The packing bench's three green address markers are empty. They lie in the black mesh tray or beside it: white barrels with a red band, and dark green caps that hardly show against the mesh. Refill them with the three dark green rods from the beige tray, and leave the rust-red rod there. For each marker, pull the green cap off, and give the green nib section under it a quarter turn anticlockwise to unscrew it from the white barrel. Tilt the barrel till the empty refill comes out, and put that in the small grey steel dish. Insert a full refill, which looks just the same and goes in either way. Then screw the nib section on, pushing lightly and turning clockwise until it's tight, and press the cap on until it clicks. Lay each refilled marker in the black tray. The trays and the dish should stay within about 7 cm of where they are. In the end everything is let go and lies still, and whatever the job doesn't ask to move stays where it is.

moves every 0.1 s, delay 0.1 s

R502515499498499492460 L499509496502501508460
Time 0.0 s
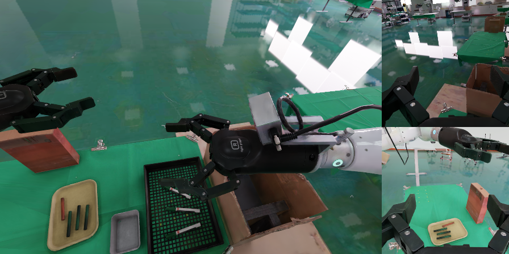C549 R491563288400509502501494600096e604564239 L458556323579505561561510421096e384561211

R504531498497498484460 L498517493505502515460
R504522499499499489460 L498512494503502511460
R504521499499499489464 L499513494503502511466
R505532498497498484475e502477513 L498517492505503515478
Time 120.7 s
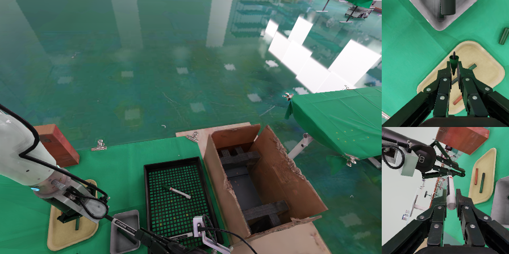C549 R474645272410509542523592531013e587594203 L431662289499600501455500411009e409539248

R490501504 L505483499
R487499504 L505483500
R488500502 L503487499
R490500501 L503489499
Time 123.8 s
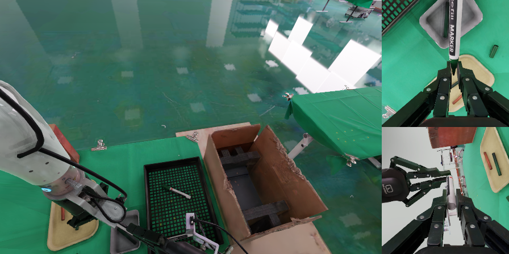C549 R467646274410509542498597475013e584595208 L445649284498600500457499410009e413529251

R500498501456504520490 L505500499
R500497501456505520490 L504500499
R501497501455505521490 L504500499
R501497502455504521490 L504500499
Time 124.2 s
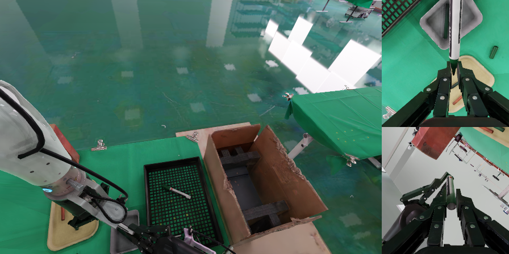C549 R467646274410509542469553421013e585594211 L446648283498600500456500410009e413529251

R500497503456504521490 L503500499
R500496503456505520490 L503500499
R500496503456505520490 L502501499
R500497504455505521490 L502501499
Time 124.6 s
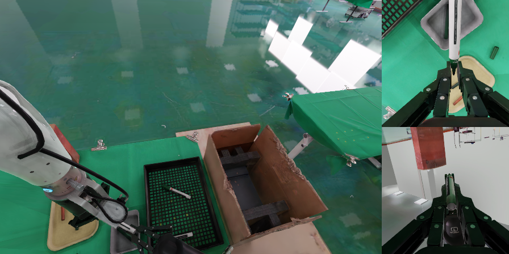C549 R467645273410509542457479412013e585594215 L446648284498600501457500410009e413529251

R500497504455505521490 L502500499
R500497505476503511490 L502500499
R501497505496501502490
R501497505 L500501500500500499522
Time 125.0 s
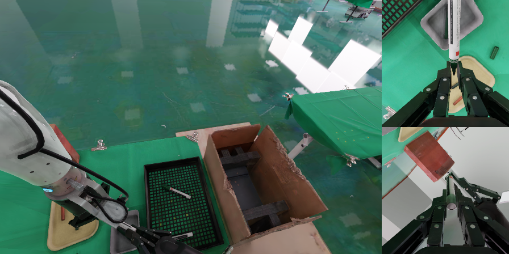C549 R467645273409509542464433435013e585593217 L446648284498600501457500410009e413529251

R501497505 L498501500500500499522
R500497504 L497500500500500500517
R501499502 L492500503
R501499502 L479500509
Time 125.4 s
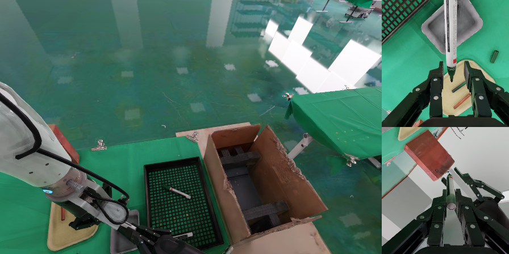C549 R467644274410508542464433435013e586593217 L448649283501600500456500410030e412529251

L465501514
L461501515
R501501500515499493490 L469511500499500499500
R500501500531498486490 L474522488498503497500
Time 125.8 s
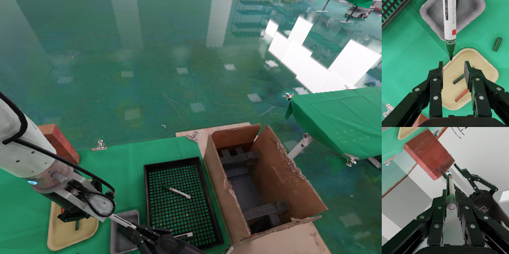C549 R467644275410508542462437432013e586593217 L439649287501600500454501411030e409530249

R499501498528497488490 L476523485497502498500
R498500497527497488490 L480522485498502498500
R499499498531497486490 L483524482498503497500
R499500498528497487490 L482525480497503498500
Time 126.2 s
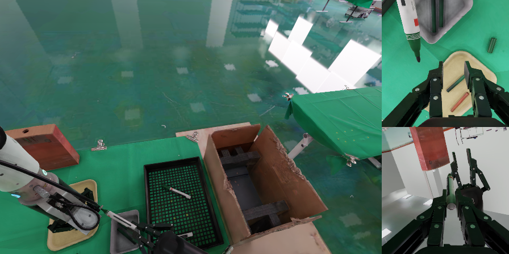C549 R467644275410508543456483412013e585594215 L433659280507600496449501414030e402536244

R499501498529497487490 L483524482498502498500
R498500498532496486490 L483525481498503497500
R499501497529497487490 L482525480497503497500
R499501498529497487490 L482525480497502497500
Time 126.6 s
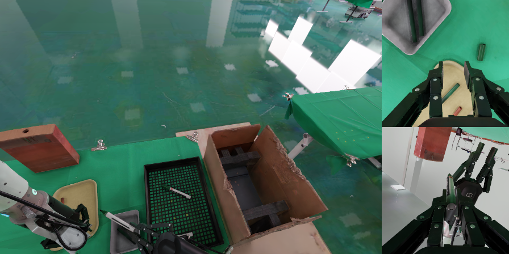C549 R467644275410508542462533414013e585594213 L429669272513599492444500417030e398543239

R499502497529497487490 L483525480497502497500
R499501499526497488490 L483523481497502498500
R499500498515498493490 L487514489
R499500498513499494490e498502493 L488511490499501500500
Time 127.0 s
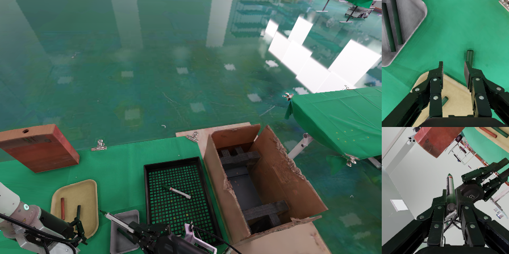C549 R467645275410508542475570433013e584595211 L425678265518598488441501419030e397550236

R500501498515499493490 L488512490499502499500
R498500497513498494490 L487512489
R498500498511498496490 L489510491499501500500
R499500499509499496490 L490508493
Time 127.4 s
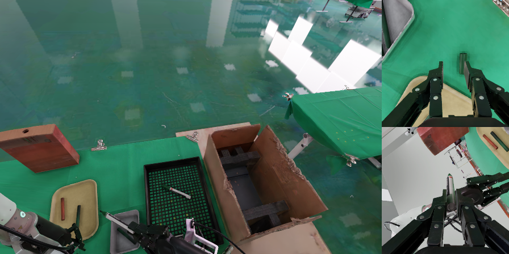C549 R467645275410509542484584448013e584595209 L423683262520597486439502421030e396553234

R498499499507499497490 L490507493498500501500
R499500498506499497490 L491506494
R500502498507499497490 L492506493499501500500
R500501498507499497490 L491506492
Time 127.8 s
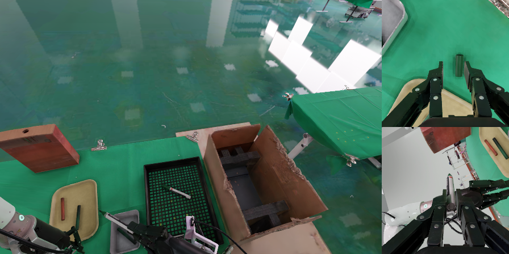C549 R467645275410509542489590458013e584595209 L422685260521597485438502421030e397555234

R499500498505499498490 L490505494
R499499498 L491503496
R499500498 L492501498
R499500498 L493501498
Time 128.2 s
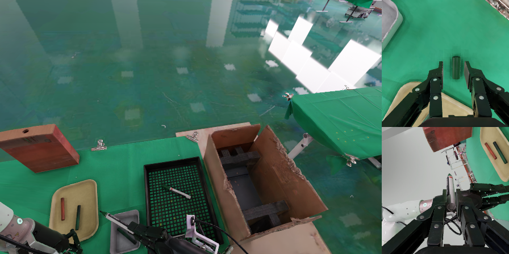C549 R467645275410509542492592463013e584595209 L422687259522596485438502422030e397556233

R499500498 L493500498
R499500498 L493500498
L494501498
L496500498
L497500499
hold
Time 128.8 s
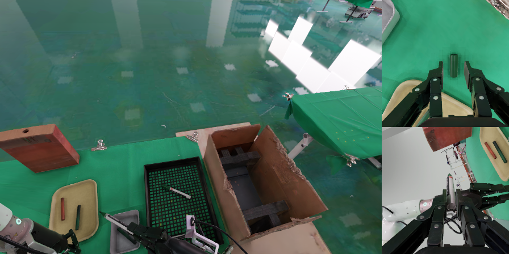C549 R467645274410509542492592463013e584595208 L420687258521597485438501422030e397556233

hold
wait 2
R500500500520499491490 L499511502501501499500
R500500500540497482490 L497522504502502497500
R499501500544496480490 L500521502
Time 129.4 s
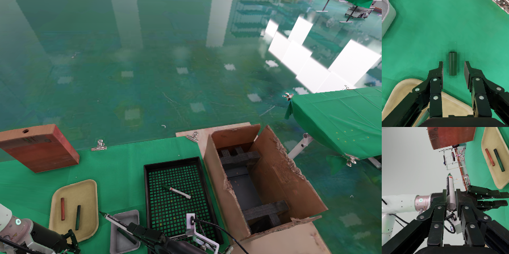C549 R467645274410508542502599485013e583596207 L419690259521597485436503423030e399558234

R500501501545496480490 L503515500
R500500501524498489490 L504509500
R500500500504500498490 L502506500
L502502501501500500470
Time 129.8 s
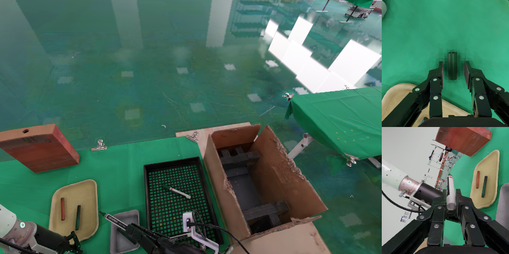C549 R467645275410509542523592531013e582596204 L418695259522596486436504423030e404563235

R501502500 L503501500500500500470e497500497
L499501499500500500482
L500501499500499500488
L501501499500499500488
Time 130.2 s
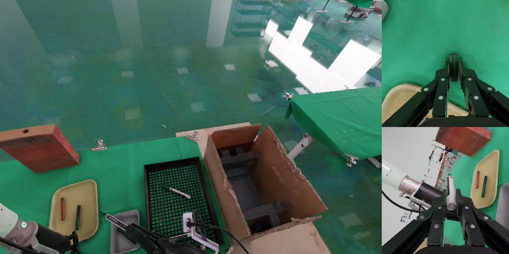C549 R467645275410509543524592531013e582596204 L419695259523596486436504423014e404563235

L500501500500500500488
L501486502
L503471504500499501490
L502467506
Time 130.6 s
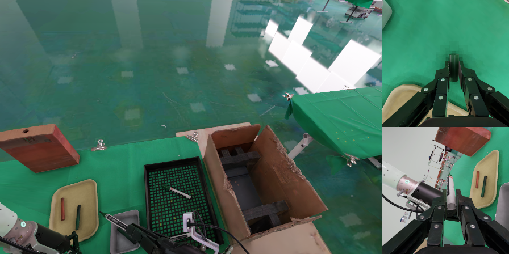C549 R467645275410509543524592531013e582597204 L420692260523596486437504422014e401561234

L506473511501498501490
L512477518500495502490
L516478521500495502490
L517478521501496502490
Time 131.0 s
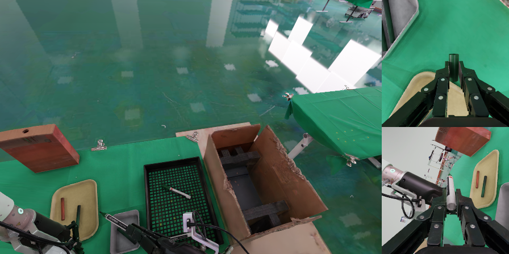C549 R467645275410509543524592531013e582597204 L424681265521597488441502419014e398553235

L517478521501496502490
L516479520501496501490
L516479520500496502490
L517478521500495502490
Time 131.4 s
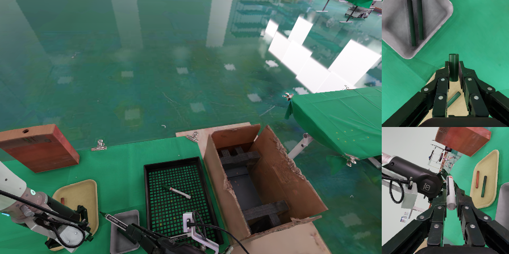C549 R467645275410509543524592531013e582596204 L430672274519598490447502415014e401547240

L517479522501495502490
R510499496 L516478519500495502490
R519498492 L516476518500496502490
R522499492 L515477517501497501490
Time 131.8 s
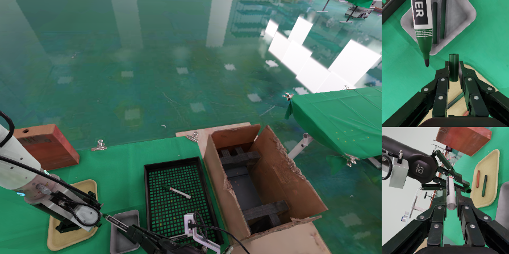C549 R469645273410509542523592531013e583596203 L437663282517598492454500411014e407542246

R514499496 L509487509
R505499499 L506487502500499500490
R502499501 L506484499
L506484500
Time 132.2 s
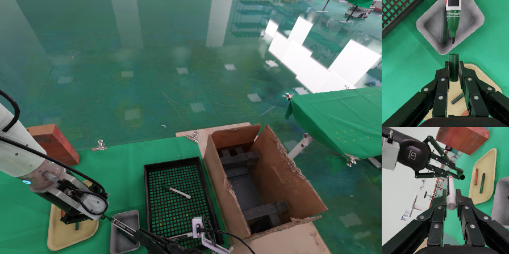C549 R473645271410509542523592531013e586594202 L441657285516598493456501410014e409538249

R502500501 L504488499
R501501501 L503490500
L503491500
L503491499
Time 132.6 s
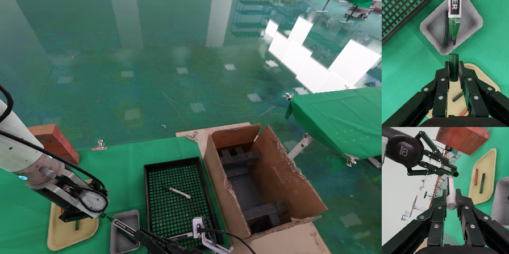C549 R473645271410509542524592531013e586594202 L442652285516598493456501410014e409535249

L503492499
L503492500
L503493499500499500490e500490501
L502496499e500491501
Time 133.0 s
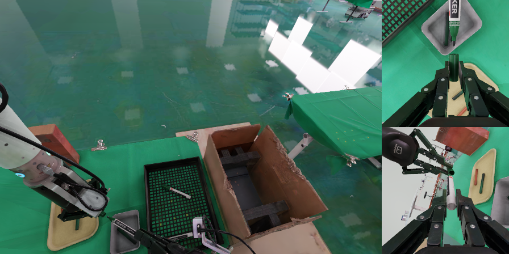C549 R474645271410509542524592531013e586594202 L443649285516598493456500410014e409533249

hold
hold
hold
hold
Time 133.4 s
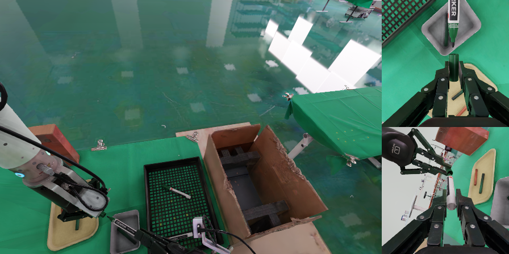C549 R474645271410509543524592531013e586594202 L443649285516598493456500410014e409531249

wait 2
L505498499
L510497498500502500490
L512498496
L513499494
L511499494
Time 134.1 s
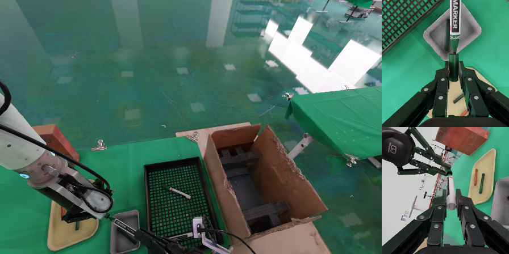C549 R474645271410509543524592531013e586594202 L447647283516598492455501411014e409530249

L509499496
L506500498
L503501498
L503502498498500497490
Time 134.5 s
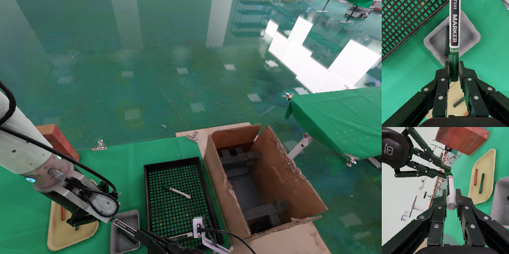C549 R474645271410509543524592531013e586594202 L450647282516598493455501411014e409530249

L503503499496500493490
L505502497495499490490
L506501496494499488490
L507500495496499492490
